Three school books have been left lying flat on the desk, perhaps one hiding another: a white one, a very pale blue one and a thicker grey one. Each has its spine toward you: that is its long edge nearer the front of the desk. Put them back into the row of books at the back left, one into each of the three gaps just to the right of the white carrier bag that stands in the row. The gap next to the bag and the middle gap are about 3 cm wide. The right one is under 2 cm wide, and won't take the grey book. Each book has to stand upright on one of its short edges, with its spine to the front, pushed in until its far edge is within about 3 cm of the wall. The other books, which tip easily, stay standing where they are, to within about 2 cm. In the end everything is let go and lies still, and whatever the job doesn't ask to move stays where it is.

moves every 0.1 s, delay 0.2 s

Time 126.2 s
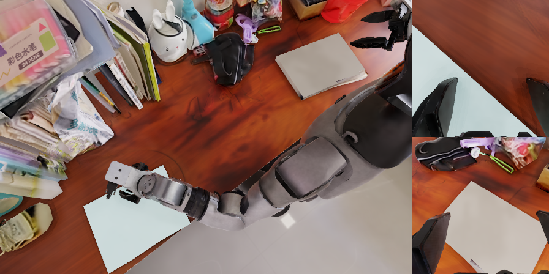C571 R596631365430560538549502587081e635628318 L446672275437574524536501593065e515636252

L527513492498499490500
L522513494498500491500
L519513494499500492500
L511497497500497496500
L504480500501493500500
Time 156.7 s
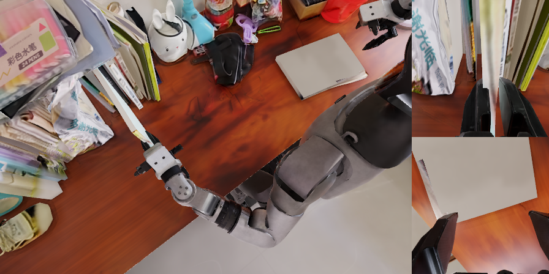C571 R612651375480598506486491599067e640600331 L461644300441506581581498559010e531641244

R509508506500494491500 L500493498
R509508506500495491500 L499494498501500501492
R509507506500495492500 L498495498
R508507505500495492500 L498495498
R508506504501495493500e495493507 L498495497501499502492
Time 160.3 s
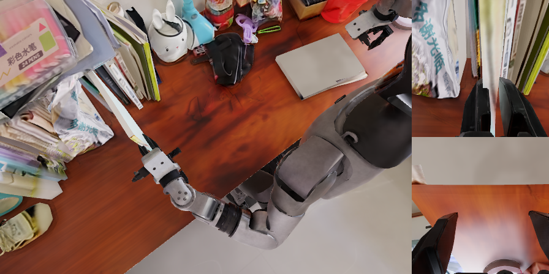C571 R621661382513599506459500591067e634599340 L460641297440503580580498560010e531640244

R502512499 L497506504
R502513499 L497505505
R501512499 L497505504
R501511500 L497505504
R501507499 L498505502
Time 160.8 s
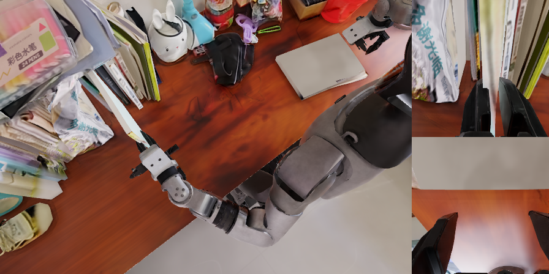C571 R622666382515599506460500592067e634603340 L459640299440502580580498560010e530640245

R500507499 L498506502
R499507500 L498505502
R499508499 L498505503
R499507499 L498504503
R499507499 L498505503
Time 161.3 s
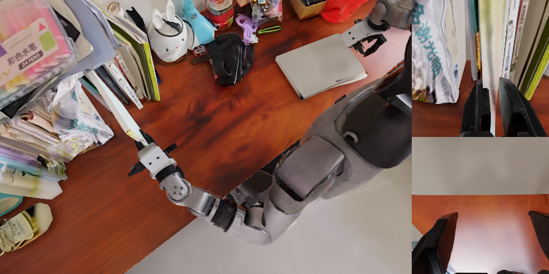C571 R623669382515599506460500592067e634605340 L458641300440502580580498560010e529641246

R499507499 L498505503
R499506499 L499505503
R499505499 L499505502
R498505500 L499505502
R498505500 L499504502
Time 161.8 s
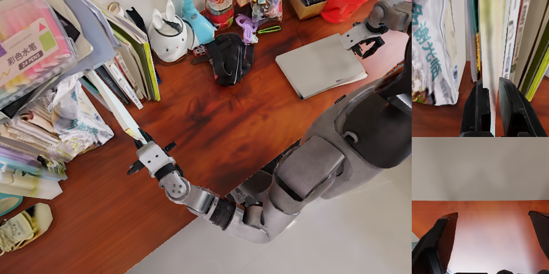C571 R623671382515599506460500592067e633607340 L458641301440502580580498560010e528641246

R498505499 L499504503
R498504498 L498503503
R497503498 L498502503
R496503498499500501500 L497502503
R496503498 L497502504
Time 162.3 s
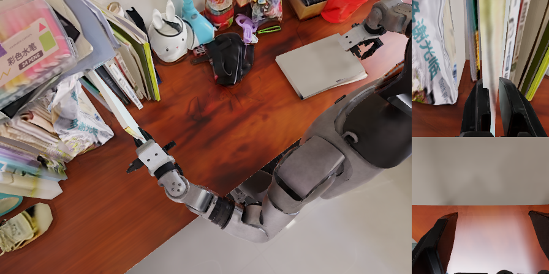C571 R623673382515599506460500592067e633608340 L457641302440504580580498560010e527641247

R495503498 L497502504
R496503498 L498502503
R497503498 L499502502
R497502498
R498501498
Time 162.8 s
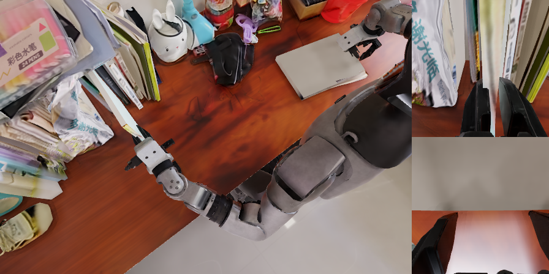C571 R622673382515599506460500592067e633608340 L456642303440504580580498560010e526641248

R498501498
R498501499
R499501499
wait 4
R493501498498499502500 L497500504
R488500497498498504500 L494500508
R483500496498497505500 L492501510
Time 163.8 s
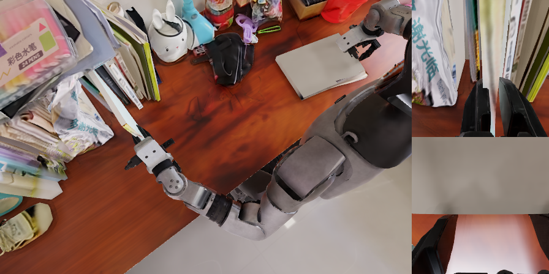C571 R621674381514599506460501592067e633609340 L456642303440504580580498560010e526641248

R479500495498495506500 L492502509
R478501494497495507500 L493502509499499499492
R477501494496495507500 L493502509
R476501493496495508500 L493502509
R476502492496494508500 L493502509
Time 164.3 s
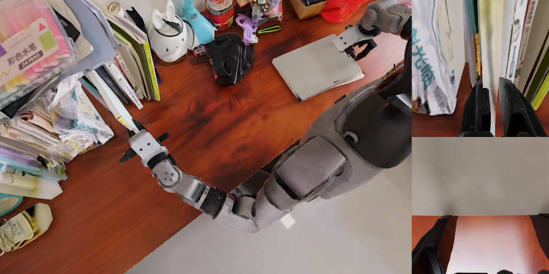C571 R617673381511599504457500590067e632609341 L453642307440504580580498560010e523641252

R476502492495494508500 L493501509
R475501492495494508500 L493501509499500501491
R478501492496495507500 L494501508
R481502492496496507500 L495500508
R478501491495495508500 L495499509
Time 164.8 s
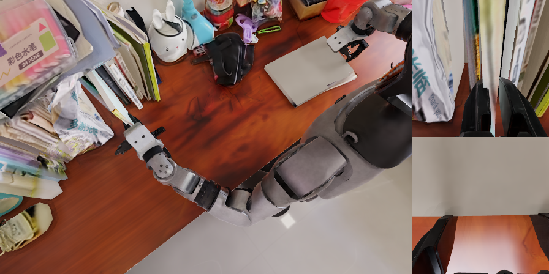C571 R609673379502600501452500588067e631611342 L450643311440505580580498560010e520641255

R476501491494494509500 L494498510
R478501491494494508500 L493498509
R478501491495494508500 L493499509
R478501490495495508500 L494499509499501501492
R480500491495495507500 L493499512
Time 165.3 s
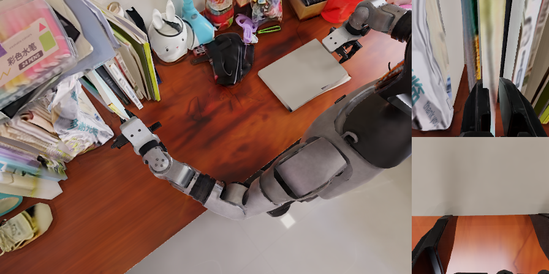C571 R602674377494600495447501585067e629612343 L447643315439506579579499561010e517640259

R480500491495495507500 L492498514
R482500491495495507500 L491500515
R483500491495496507500 L492500514
R483500492495496506500 L492500514499501502492
R482499492496496506500 L492501514
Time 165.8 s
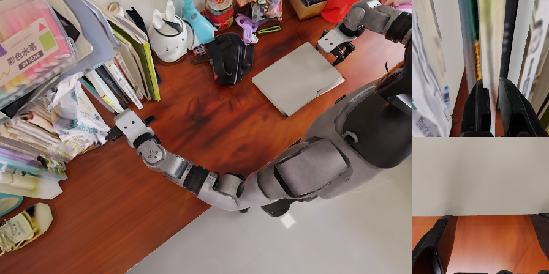C571 R596674374487599489442501581067e628614343 L443644319439507579579499561010e513639264

R483499492496496506500 L493501513
R484499492496496506500 L493502512
R485499493496496506500 L496501510
R487499493496496505500 L498502508
R487499494497497505500e497498504 L500501506
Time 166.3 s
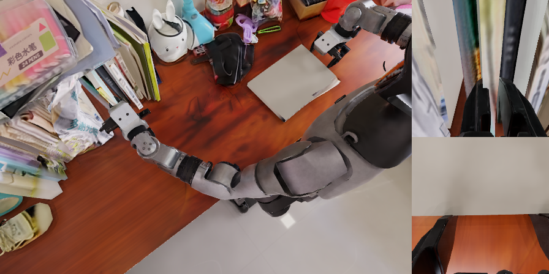C571 R591674372482597484439501579067e626616344 L439644324439506579579501561010e510636269

R486499493497496505500e497497504 L500502506
R487499493497497505500 L500502506
R488499493497497505500 L500502506
R489499494497497505500 L500502505
R488499494497497505500 L501502505
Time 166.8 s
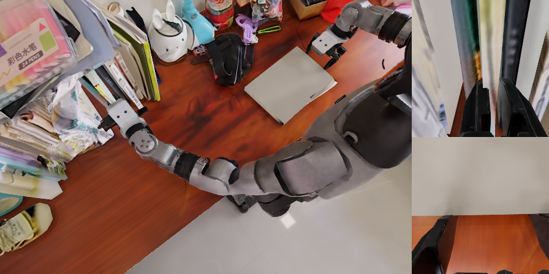C571 R588674370479596480436502577067e625616345 L438644325439505579579501561010e508635271

R488499495497497504500 L501502505
R489498495497498504500 L501502506
R490498495498498504500 L501503506498501500492
R490498495498498504500 L502503505
R490498495498498504500 L502503505
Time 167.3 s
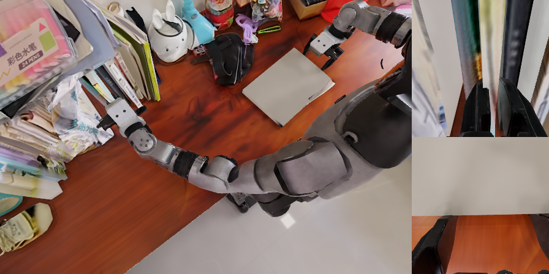C571 R585674369476594477434502575067e624616346 L437644326439505579579501561010e508635272

R489498495498497504500 L502502506
R490498495498498504500 L501503506
R490498495498498504500e497497504 L501503505
R490498495497498504500e497496504 L501503505
R490499495497497504500 L502503505
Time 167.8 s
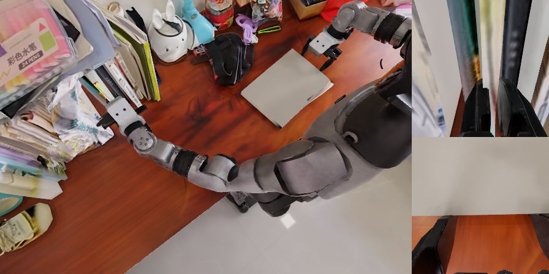C571 R584674368475594475433502574067e624617346 L437644326439505579579502561010e507634273

R490499496498498504500 L502503505
R491499496498498504500 L502503505
R492498496499498503500 L502503505
R492498497499499503500 L502503504
R493498497499499503500 L501503502
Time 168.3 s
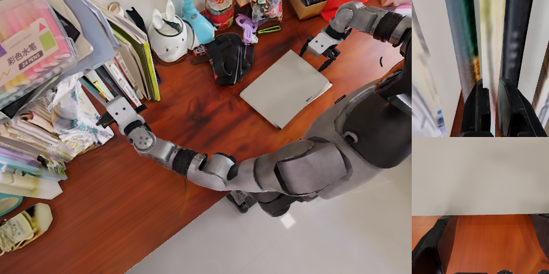C571 R582674368474593473432502573067e623616347 L437644327439505579579502561010e507634273

R494498498499499503500 L501503502
R494497498499499503500 L501503501
R495498498 L501503501
R496498499 L501502500
R497499500 L501502500
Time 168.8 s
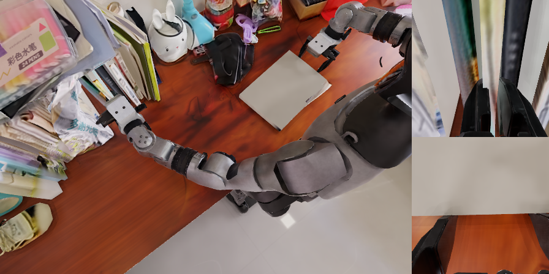C571 R582674367473592472432502573067e623616347 L436643328439505579579502561010e507634274

L501502500
L501502500
hold
hold
hold
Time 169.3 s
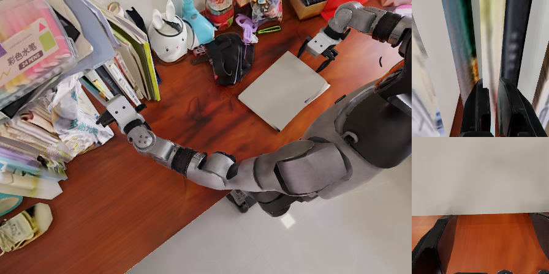C571 R580674367471592472431501572067e622617347 L436644328439505579579502561010e507634274

R495500497499499501500 L501501500500500499514
R490500494497497503500 L501501500500500499506
R486500491495496504500
R485500490495495505500 L499495500
R486500489495495504500 L499495500
R487501490495496504500 L499495500
R487501489494496504500 L500497499
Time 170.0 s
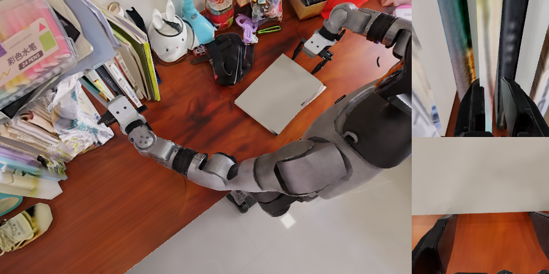C571 R576674365468589467428500570067e620618348 L437645328440508580580502560016e507634273

R487501489494496504500 L501498498
R486500489494495504500 L501499498
R486500488494495504500e491501504 L501500498
R487500488494495504500e491500504 L501501497
R489501489495496504500 L501501497
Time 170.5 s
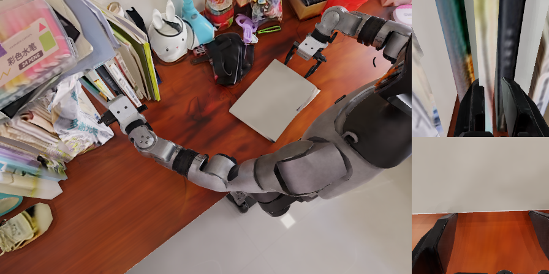C571 R569674360465584458424501565067e616621348 L438644328440506580580503560016e508634273

R489502488495496504500 L502501495
R488501488495495504500 L504501494
R486500487495495503500 L505501493
R487500487495495503500 L505500493
R487501487495495503500 L504500492
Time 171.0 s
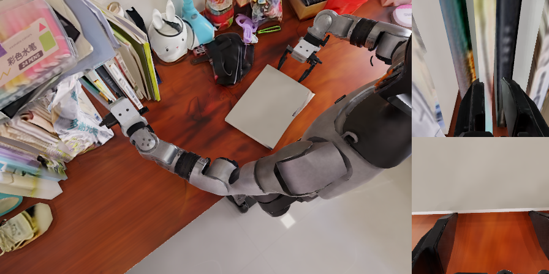C571 R564674356463578450420500560067e612622349 L439644326440507580580503560016e509636271

R488501488495495503500 L504500492
R489500487495496503500e492499503 L506500490
R491500486496498502500e496498503 L508500488
R491501484496499501500 L509499486
R490501483496499502500 L509497486
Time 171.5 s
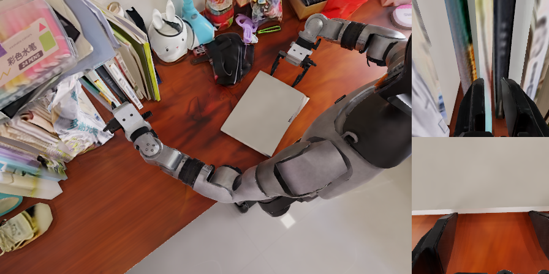C571 R558674352463573443417501555067e608624350 L442644323440507580580503559016e511638266

R490501484496499502500 L508497485
R490500484497499502500 L508497485
R493501488 L505498489
R494501489498499501500 L506499490501498498500
R494501488497499501500 L508501488501498496500
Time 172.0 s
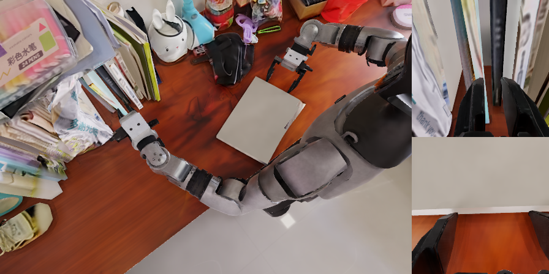C571 R555674346461570440416500554067e607625350 L446644317441507580581503559016e515640260

R493501486497499501500 L510503486502497495500
R493501485497500501500 L510502486502497495500
R493501485497500501500 L511502486502497495500
R493501485497500501500 L511501486501497495500
R492501485497499501500 L511502486502497495500
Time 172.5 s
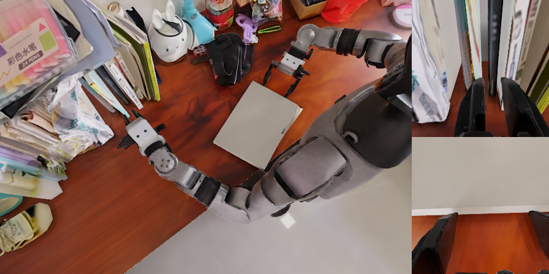C571 R552674342460568438416500554067e607626349 L451644313440508579579499561016e520641256

R493500486497499501500 L509502487501498496500
R493500486497499501500 L509502487502498495500
R493501486497500501500 L509502486501497495500
R493501485497500501500 L511503485502497494500
R493501485497500501500 L511503485502497494500
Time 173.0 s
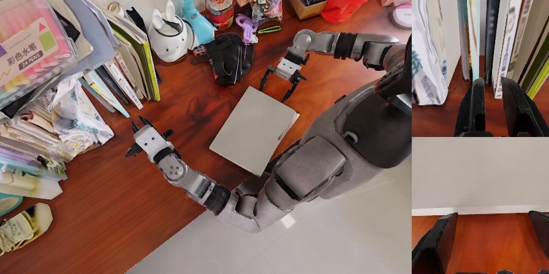C571 R549674338459565436416501554067e606627348 L456645309439510578578493562016e525642251

R493501485497499501500 L511503485502497494500
R492501484497499502500 L511503485502496494500
R493501484497499502500 L511503484501497494500
R494501486 L510502486501497495500
R495501486498500500500 L509502486501497495500
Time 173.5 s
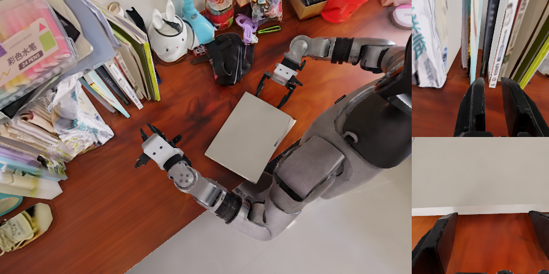C571 R546674333458562434416501554067e605629347 L462646305437512577575485564016e531642247

R495501485498501500500 L510503486502497494500
R495501483 L511504484502497493500
R494501483499501501500 L512504484502497493500
R494501483499501501500 L512504484502496493500
R494501483499501501500 L512504484502496493500
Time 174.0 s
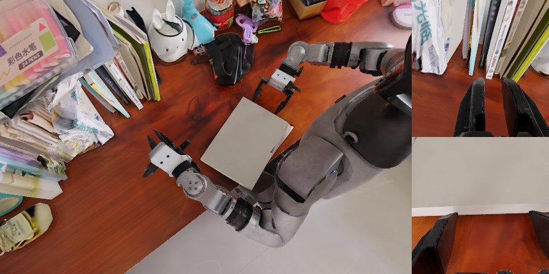C571 R543674328456560433417501556067e605630346 L466646300436514575572478566016e536642244

R494501482499501501500 L512504484502497493500
R497501487 L508503487501498495500
R497501486499501500500 L508503487501498495500
R496501484499502500500 L510504486501497494500
R494501480498503501500 L512505484502497493500
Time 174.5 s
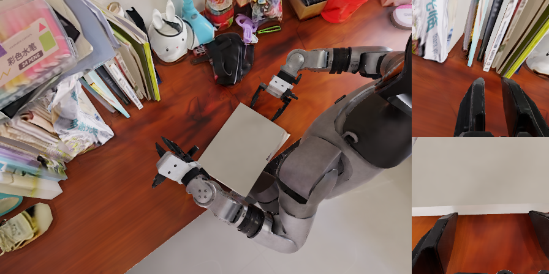C571 R541674323453558434419501558067e606632344 L471646296435515574568470567016e542640242

R493500480498503501500 L512504484502496493500
R493500480499503501500 L512504484502496492500
R494501480499502501500 L513504484502497492500
R496501484 L510504486501498494500
R495500484499502501500 L510504486501497494500
